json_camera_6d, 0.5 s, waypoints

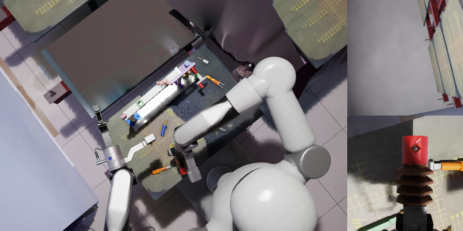R 14 155 1228, -12 33 94, -91 33 -23, 24. L -261 -17 995, -35 -93 7, -16 14 98, 52. Camera 1302, 0 -8 -100
{"right": {"position": [0.014, 0.155, 1.228], "rotation": [0.388, 0.885, -0.259, -0.915, 0.334, -0.228], "gripper": 0.024}, "left": {"position": [-0.261, -0.017, 0.995], "rotation": [0.923, -0.331, 0.199, -0.161, 0.137, 0.977], "gripper": 0.052}}

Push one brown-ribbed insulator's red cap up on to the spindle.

{"right": {"position": [0.014, 0.073, 1.117], "rotation": [0.636, 0.770, 0.049, -0.588, 0.524, -0.616], "gripper": 0.000}, "left": {"position": [-0.161, 0.001, 0.941], "rotation": [0.880, 0.190, 0.434, -0.451, 0.054, 0.891], "gripper": 0.052}}
